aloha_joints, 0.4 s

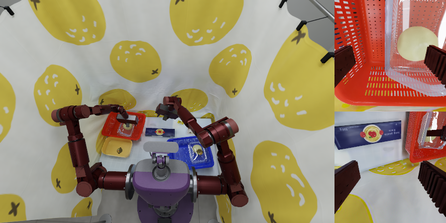R joints 70 112 106 72 -151 -49 19, 485 33 296, 16 38 -91, 9 92 39, 66. L joints 125 -79 -94 -92 16 -30 -2, 498 318 126, 12 -2 -99, 9 100 -1, 78. Camera -116 -42 1310, 54 3 -84, 4 -100 -1
[2.177, -1.385, -1.640, -1.610, 0.284, -0.524, -0.035, 0.85, 1.213, 1.955, 1.858, 1.263, -2.640, -0.862, 0.326, 0.71]

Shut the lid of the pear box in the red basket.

[2.201, -1.344, -1.631, -1.606, 0.295, -0.513, -0.004, 0.85, 1.213, 1.955, 1.858, 1.263, -2.640, -0.862, 0.326, 0.72]
